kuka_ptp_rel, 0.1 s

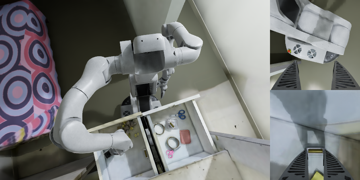R joints 37 -28 -152 -124 -143 48 -31, 201 -289 19, 17 -31 -93, -90 -43 -2, 52. L joints 155 -4 -4 -111 72 -6 -22, -214 184 -268, 37 -15 -92, -90 -31 -31, 119. Base. Camera 20 -102 1055, -23 3 -97, 14 99 0

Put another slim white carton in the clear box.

R: GRIP(16.9)
